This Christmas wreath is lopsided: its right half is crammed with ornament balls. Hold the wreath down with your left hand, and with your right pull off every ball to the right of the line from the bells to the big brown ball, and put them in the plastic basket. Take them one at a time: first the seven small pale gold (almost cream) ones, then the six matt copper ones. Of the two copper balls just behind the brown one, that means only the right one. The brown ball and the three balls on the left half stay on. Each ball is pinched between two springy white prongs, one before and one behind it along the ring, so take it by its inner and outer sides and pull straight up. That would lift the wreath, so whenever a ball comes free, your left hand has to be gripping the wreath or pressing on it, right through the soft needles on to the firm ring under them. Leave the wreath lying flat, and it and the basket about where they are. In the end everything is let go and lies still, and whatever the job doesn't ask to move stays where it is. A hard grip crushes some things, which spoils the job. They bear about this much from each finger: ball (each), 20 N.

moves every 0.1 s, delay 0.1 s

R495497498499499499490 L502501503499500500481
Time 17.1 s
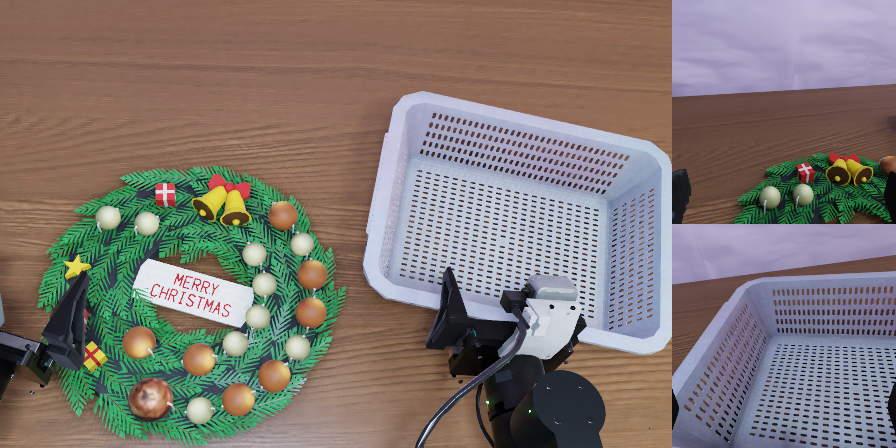C566 R559667311499521598600510499095 L449661310530506595595494470096

R490495497498497498490 L503501506497500500481
R474494491493489491483 L506505511488499502470
R463490487489483485488 L508503515482497503480
R453491482485476478483 L508496517477496504470
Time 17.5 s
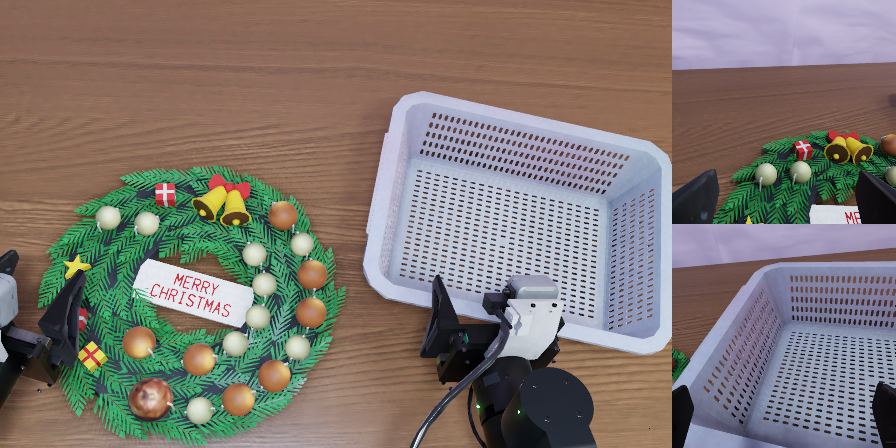C566 R552668310490527596599506508079 L451667311531520593595491470064

R453498481482474473488 L505494518474494504480
R455507480480473470483 L501501516471492504470
R457511480479472468489 L501510512467492505480
R457512481480471469483 L502518508465493505470
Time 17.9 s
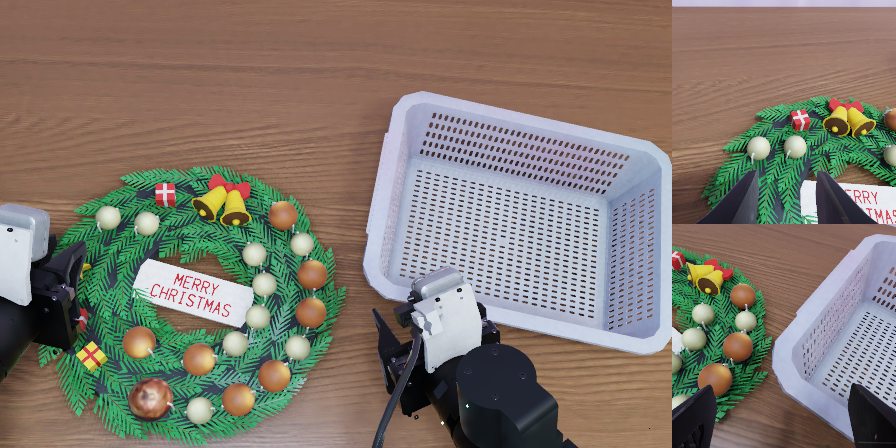C566 R533668303469551580589487544058 L454668317527548583596487476025

R456510481481469470488 L502520505463494505480
R455511481481468471494 L502521502462494505493
R452511479480466472500 L502519500462494505500
R450512477479465473500 L503520499462495506500
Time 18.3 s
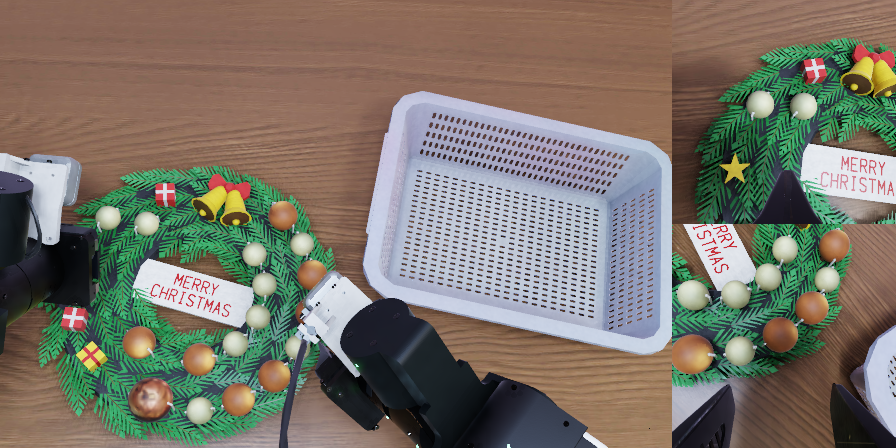C566 R518674297469579553562474574044 L456675322520578559598485487000

R451514475478464474500 L503523497461495506500
R451516473477463474500 L504526495460495506500
R452519472476463473500 L505527494460495505500
R458522472477466475500 L505525493465496504500
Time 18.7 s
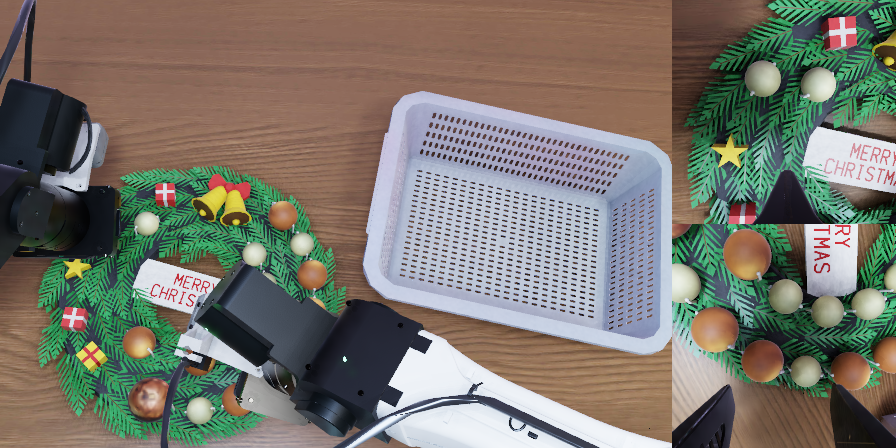C566 R500679292481595524524481595044 L457683327513596526599487497000

R466523472479470477500 L505523491470497503500
R483518476484479484500 L503515489479497502500
R493513480489486489500 L502509489486498501500
R504505485492492493500 L500502489491498501500
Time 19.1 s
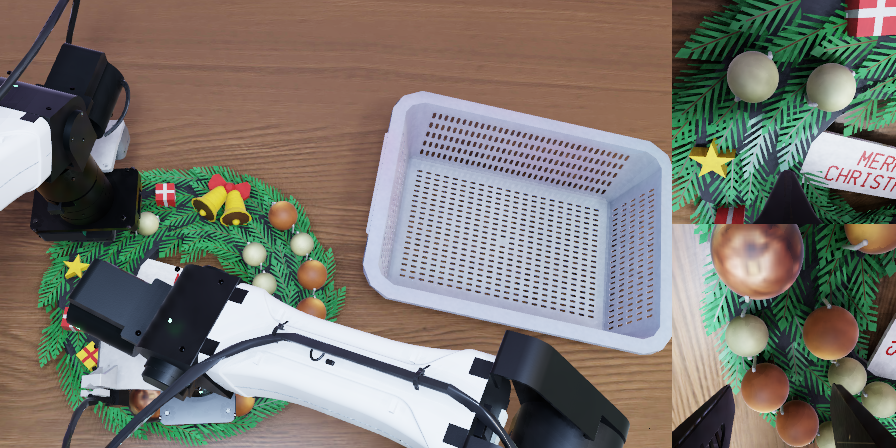C566 R486688287496600505494495600044 L459691328510599502599490502000

R505500489495496495500 L500498491494499500500
R503498492496497497500 L501497493495499500500
R503498492496498497500 L501497493496499500500
R503499493496498497500 L500497494496499500500
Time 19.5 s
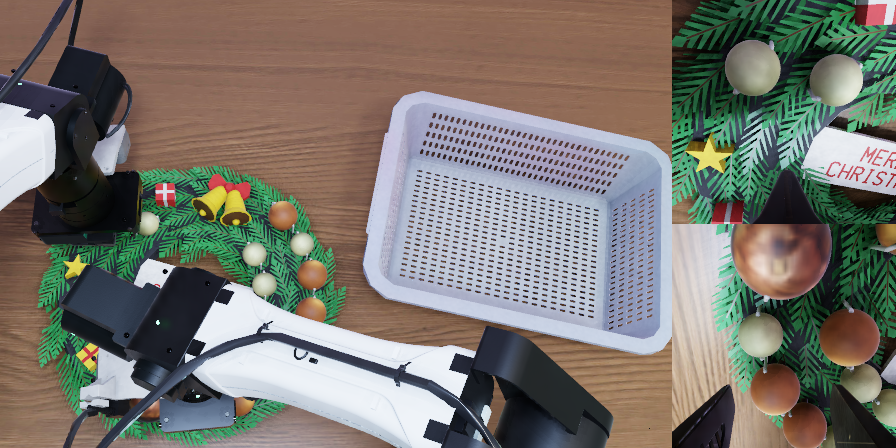C566 R486689286499600502491498600044 L459692328510600499599490503000

R503499493496498497500 L500497494496499500500
R503499494497499497500 L501498495496500500500
R503500495 L500499496
R502500497 L500501496
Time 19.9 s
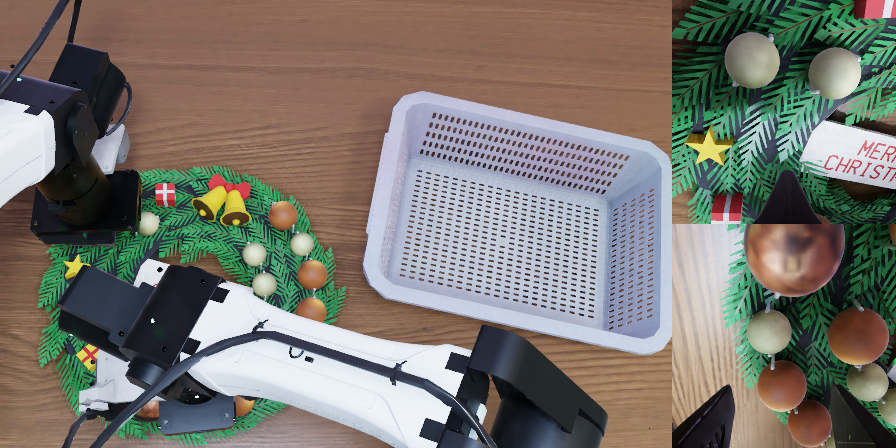C566 R486688284501600499489501599044 L459691327510599497599490504000

L500501497
hold
hold
hold
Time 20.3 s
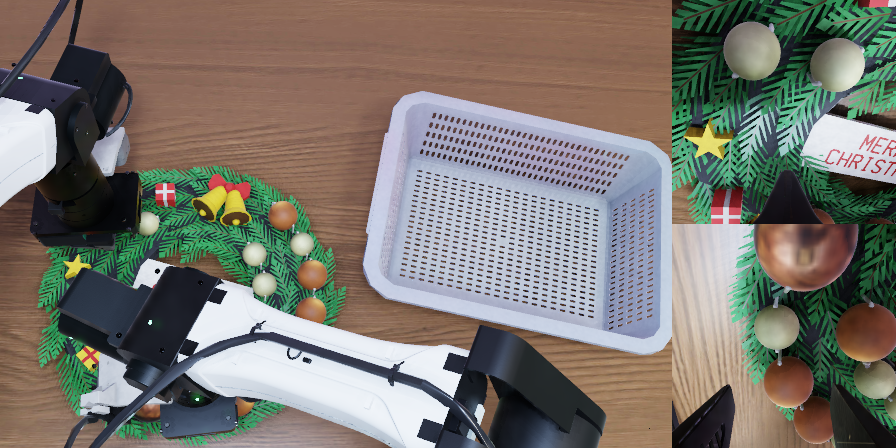C566 R487688284502600498489502599044 L459691326510599495599490504000

hold
R498505500 L500507500501500500507
R496510498 L499513500
R495517497 L499523500
R495522497 L498531499
R497528497 L498530500
R499532497 L499526503
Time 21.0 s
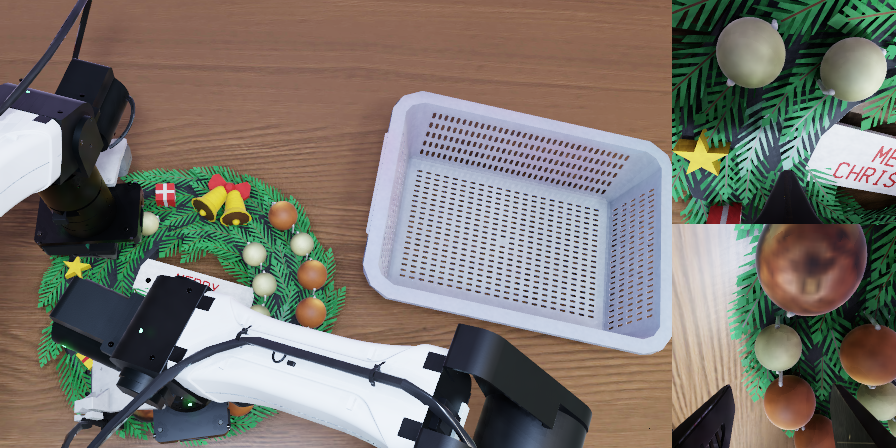C566 R485692283502600499488502599044 L459697325510599494599491504000

R499529497 L499517505
R499525498 L499513505
R499519500 L499511503
R500517500 L498512502
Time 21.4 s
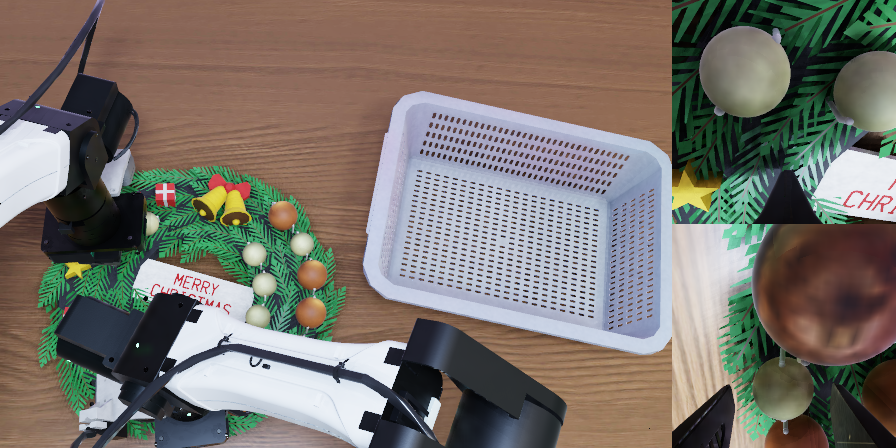C566 R485700282502600498488502599044 L459701325510599495599490504000

R501514499501501501495 L498513500
R503512499500501500495 L498514499
R503509499500501500494 L498514499
R504507499500501500494 L498514500
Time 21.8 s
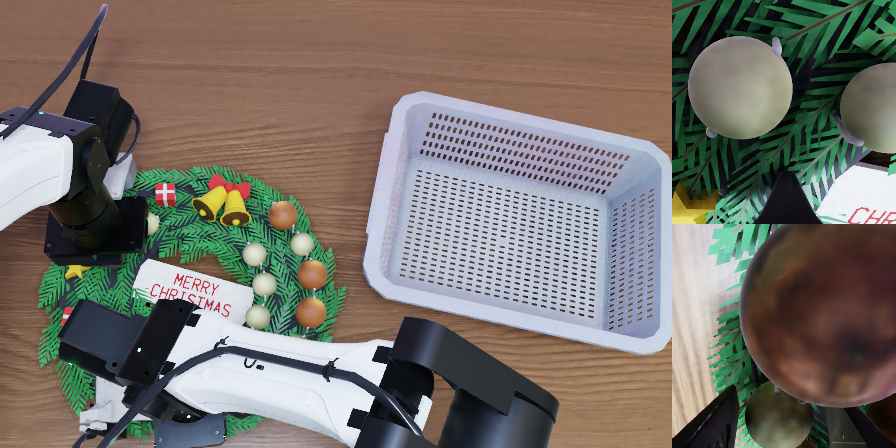C566 R484702283501600499488501599039 L459704326510599495599490504000

R505506498500501499494 L498513500
R506506498500501499494 L497513499
R505506498500501499494 L497513499
R504505498500501499494 L498513499
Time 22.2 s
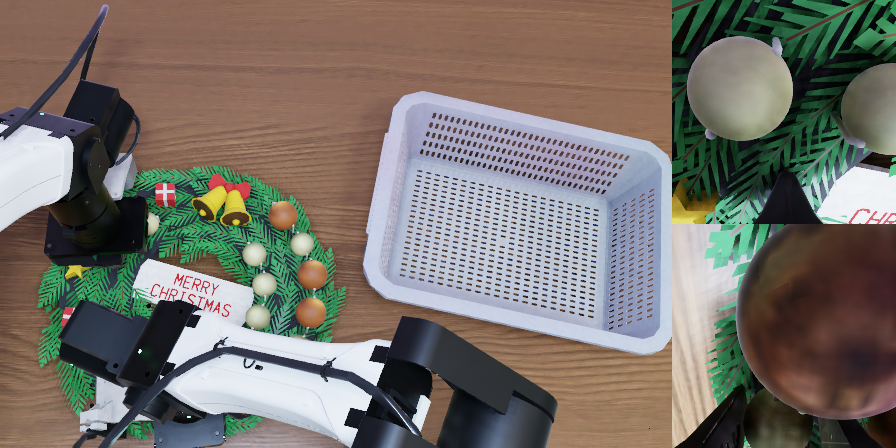C566 R484703282501600499488501599030 L459704326510599495599490504000

R502502500500500500494 L498513499
R501501500500500500494 L498513499
R501501500500500500494 L497513499
R501501500500500500495 L497513499
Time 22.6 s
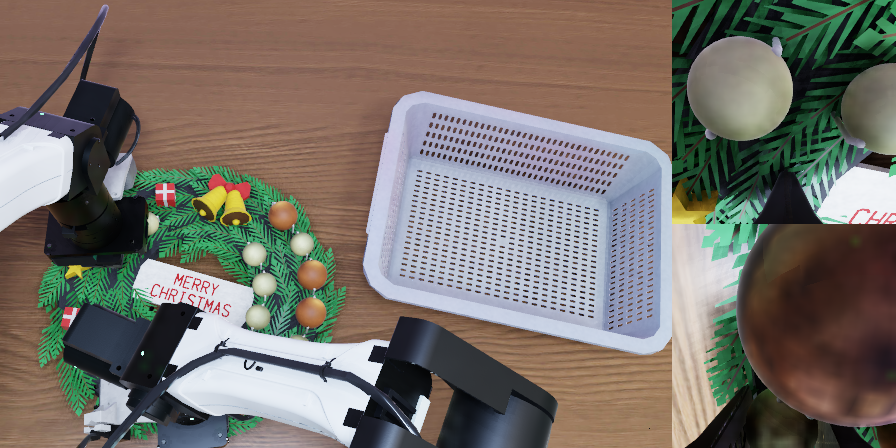C566 R485704282501600499489501599027 L459704326510599495599490504000

R501501500500500500507 L498513499
L498513499
L498513499
R502501499 L497513499
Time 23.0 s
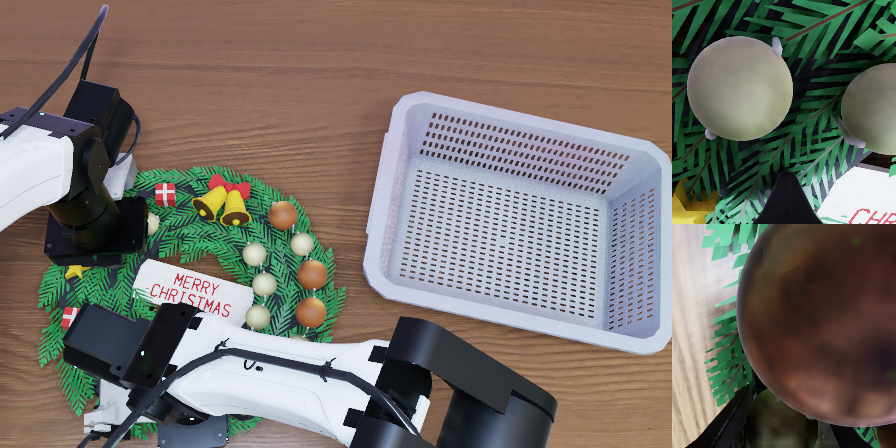C566 R485704282501600499489501599027 L459704326510599495599490504000

L497513499
R502501499 L498513499
L498513499
R500495499 L498513499
R499490498 L497513499
R499475499 L497513499
R500460500 L498513499
R509437505500502500500 L498513499
R518419510501505501500 L498513499
R542415519501511501500 L497513499
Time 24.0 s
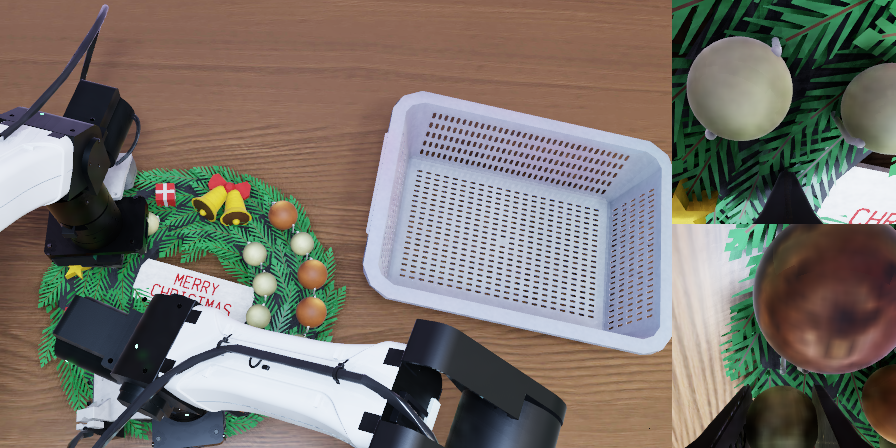C566 R485693282501600499490501599027 L459704326510599495599490504000

R560422528501517501500 L497513499
R577442534501523500500 L497513499
R583455535501526500500 L498513499
R584470535501529501500 L497513499
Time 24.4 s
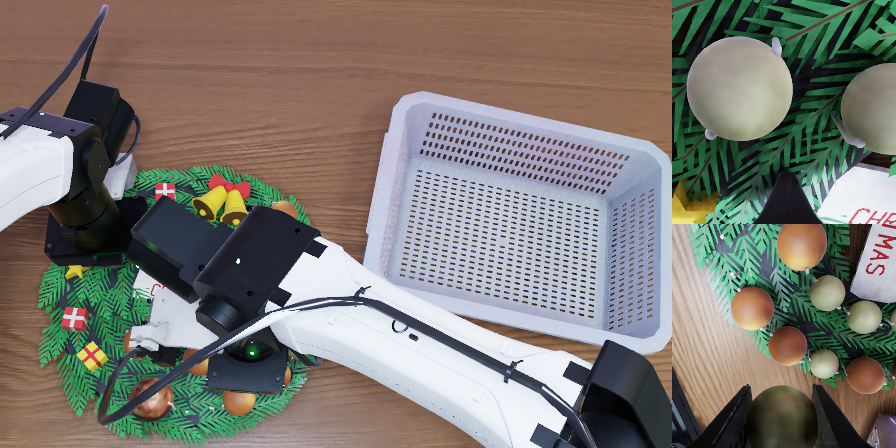C566 R501675293497600501511499599027 L459704326510599495599490504000

R586481535500531501500 L497513499
R584489535501532502500 L497513499
R581491536502532504500 L498513499
R578494536503531505500 L498513499
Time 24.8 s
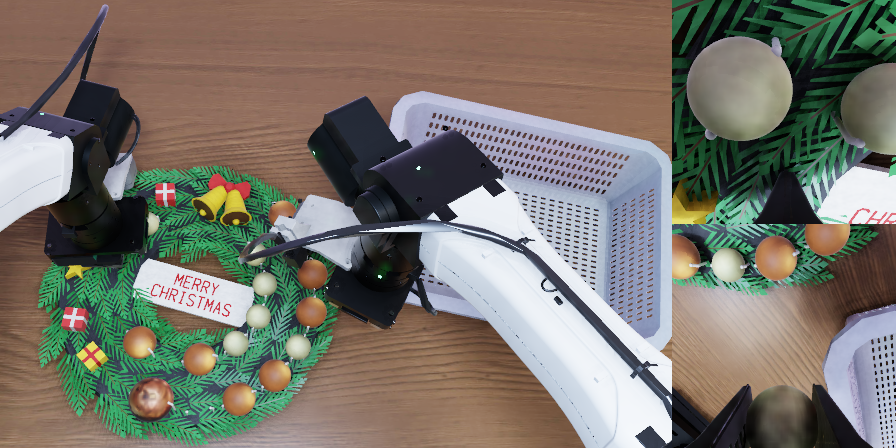C566 R529671308497600502550500587027 L459704326510599495599490504000

R575496539505530505500 L497513499
R572505542506527505500 L497513499
R570514546505525504500 L497513499
R564528548506520504500 L497513499
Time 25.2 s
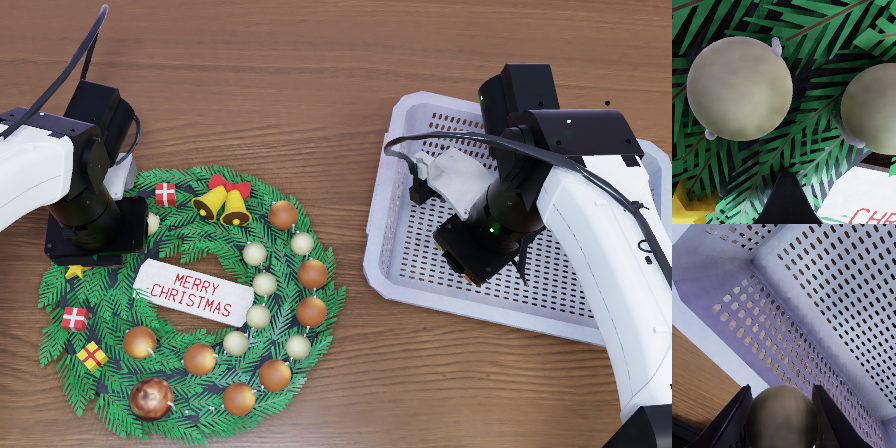C566 R556674318495600503579502561027 L459704326510599495599490504000

R558536549508517503500 L498513499
R542544542509510502500 L498513499
R528549534508505501500 L497513499
R514545524507501500500 L497513499
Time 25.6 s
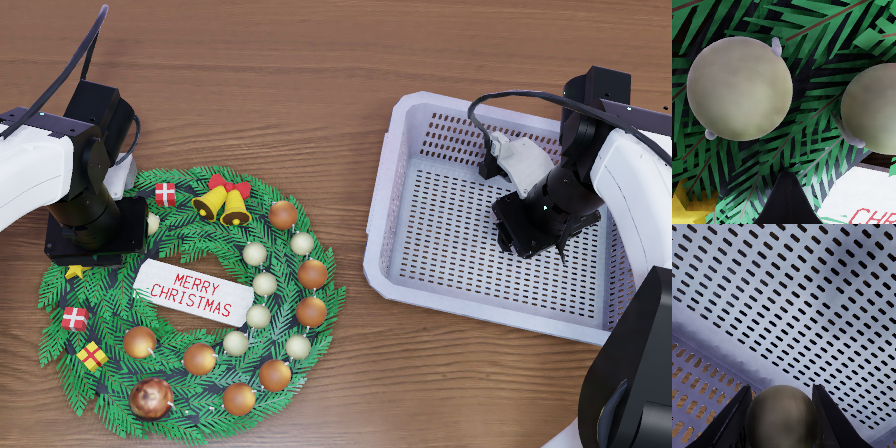C566 R575691329494600505591504542027 L459704326510599495599490504000

R508539520507500500500 L497513499
R505524518507499500500 L498513499
R504514517507499500500 L498513499
R503505515506499500500 L497513499
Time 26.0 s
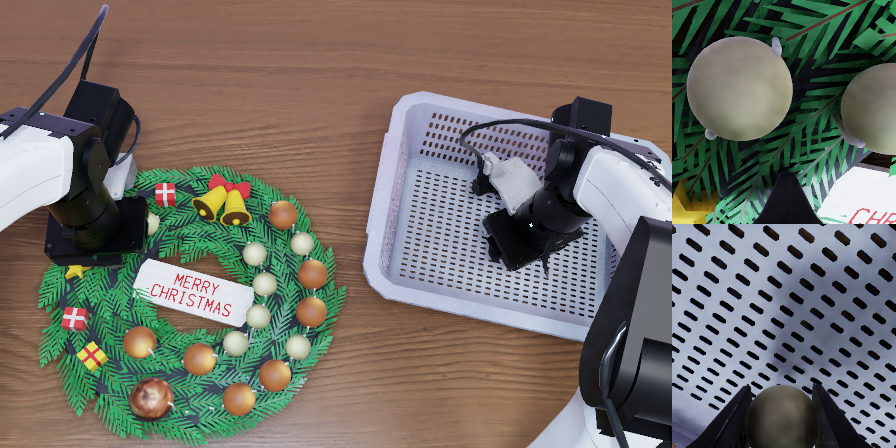C566 R575702331493600506591503542027 L459704326510599495599490504000

R502501511504499500500 L497513499
R502499508503499500500 L497513499
R501498505 L497513499
R501498504 L497513499
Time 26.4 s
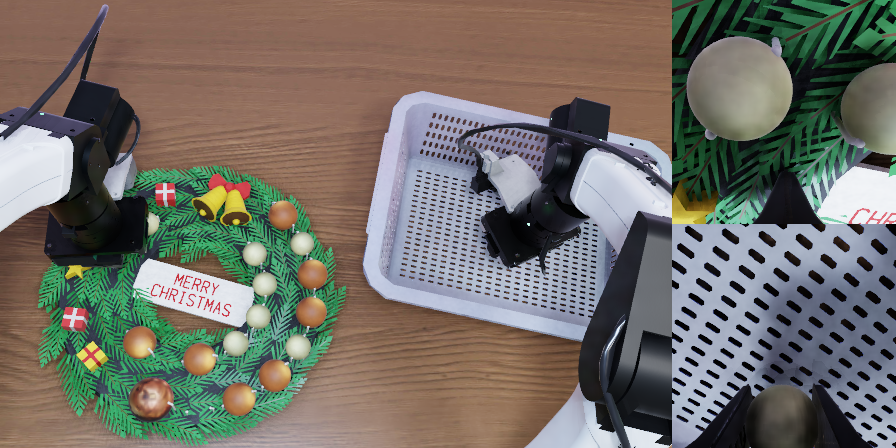C566 R576704333494599510591502542027 L459704326510599495599490504000

R501498503 L498513499
R501498503 L498513499
R501498503 L497513499
R501498503 L497513499
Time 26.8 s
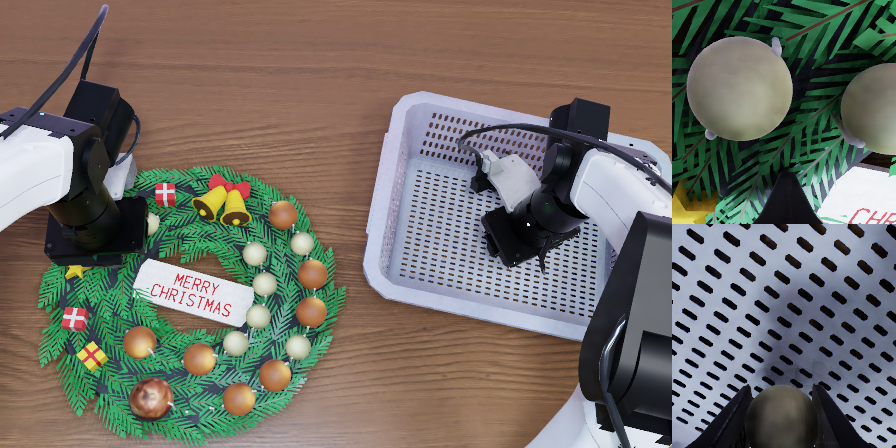C566 R576704333493599510590502543027 L459704326510599495599490504000

R501498503 L497513499
R502498503 L498513499
R502498503 L497513499
R502498503 L497513499
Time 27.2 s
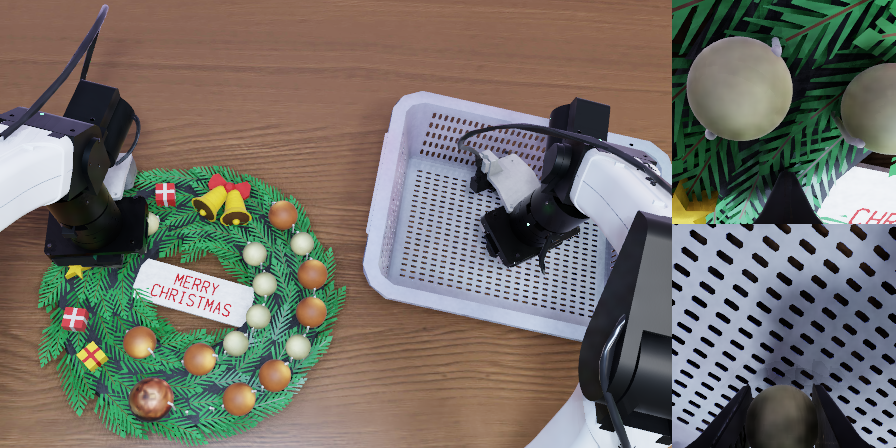C566 R576704334493599510590502543027 L459704326510599495599490504000

R501498501 L497513499
L498513499
L498513499
L497513499
R500499500500500500514 L497513499
